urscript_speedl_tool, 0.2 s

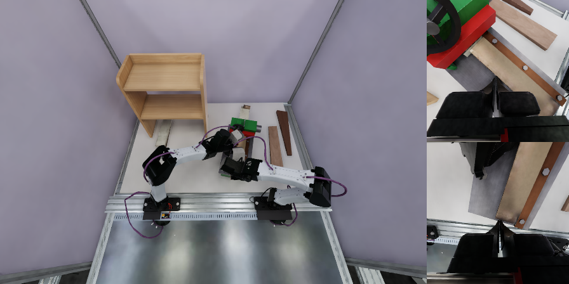R 106 845 316, -8 85 53, 99 4 9, 0. L 115 850 469, 74 55 40, 50 -4 -87, 0. Camera 964, -1 85 52, 100 1 0

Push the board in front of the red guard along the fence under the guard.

speedl(in_tool([0.079, 0.025, 0.042, -0.22, 0.34, 0.05]), a=5) # right
rq_move(255) # right
speedl(in_tool([0.013, -0.028, 0.020, 0.01, 0.02, 0.07]), a=5) # left
rq_move(255) # left
